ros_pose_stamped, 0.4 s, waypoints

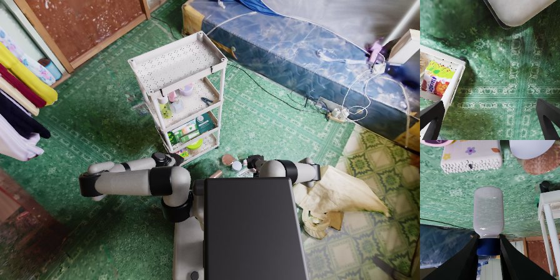R 387 -212 191, 67 15 -73, -20 98 2, 20. L 245 241 358, 1 3 -100, -83 55 1, 89. Camera -161 43 1494, 46 0 -89, 0 -100 0
right_pose: {position: {x: 0.3871, y: -0.2115, z: 0.1915}, orientation: {x: -0.088, y: 0.925, z: 0.047, w: 0.365}}
right_gripper: {position: 0.0204}
left_pose: {position: {x: 0.2453, y: 0.2406, z: 0.3582}, orientation: {x: -0.473, y: 0.881, z: 0.011, w: 0.011}}
left_gripper: {position: 0.0893}

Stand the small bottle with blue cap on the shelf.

right_pose: {position: {x: 0.4192, y: -0.1181, z: 0.3131}, orientation: {x: -0.163, y: 0.919, z: 0.083, w: 0.349}}
right_gripper: {position: 0.0000}
left_pose: {position: {x: 0.2452, y: 0.2404, z: 0.3585}, orientation: {x: -0.473, y: 0.881, z: 0.012, w: 0.011}}
